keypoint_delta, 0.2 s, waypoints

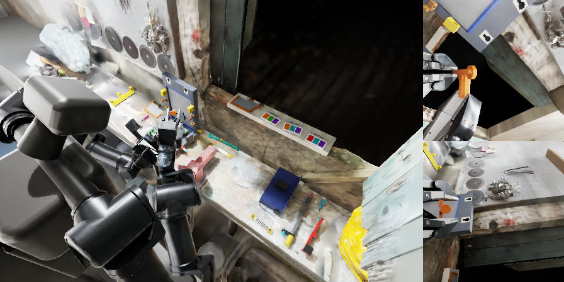R -131 545 570, 1 -10 99, 99 14 0, 31. L -111 593 599, 71 -55 44, 8 -56 -82, 6. Camera 824, 0 77 64, 100 0 0

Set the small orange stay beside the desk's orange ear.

R500500504504501500496500500 L500500500499504505500496495
